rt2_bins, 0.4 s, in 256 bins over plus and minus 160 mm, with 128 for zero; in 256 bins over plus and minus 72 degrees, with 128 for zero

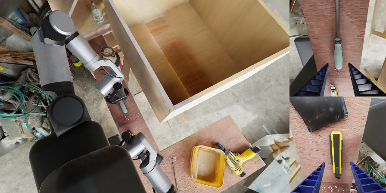R 140 51 42, -1 1 -100, -100 -8 0, 60. L 167 300 79, 0 0 -100, 100 -1 0, 48. Camera 188 19 985, 13 26 -96, 90 -44 0

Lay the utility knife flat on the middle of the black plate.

0 128 128 112 128 127 127 123 128 128 128 128 128 128 135
